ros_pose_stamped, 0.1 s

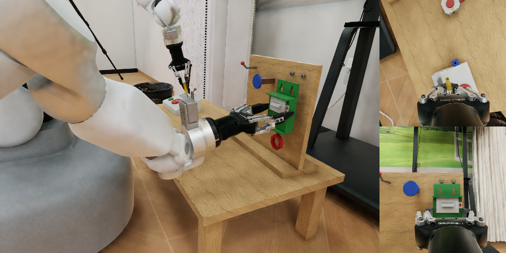R 585 -309 386, 98 -6 20, -6 -100 1, 70. L 562 226 329, 24 -3 -97, -92 32 -24, 13. Camera 162 -740 559, 37 85 -36, 92 -40 0
right_pose: {position: {x: 0.5847, y: -0.3093, z: 0.3857}, orientation: {x: 0.631, y: -0.018, z: 0.775, w: 0.026}}
right_gripper: {position: 0.0699}
left_pose: {position: {x: 0.5620, y: 0.2260, z: 0.3293}, orientation: {x: -0.578, y: 0.807, z: -0.084, w: 0.091}}
left_gripper: {position: 0.0133}

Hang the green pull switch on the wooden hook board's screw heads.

right_pose: {position: {x: 0.5863, y: -0.3089, z: 0.3882}, orientation: {x: 0.628, y: -0.020, z: 0.777, w: 0.025}}
right_gripper: {position: 0.0549}
left_pose: {position: {x: 0.5620, y: 0.2260, z: 0.3294}, orientation: {x: -0.577, y: 0.807, z: -0.083, w: 0.091}}
left_gripper: {position: 0.0000}
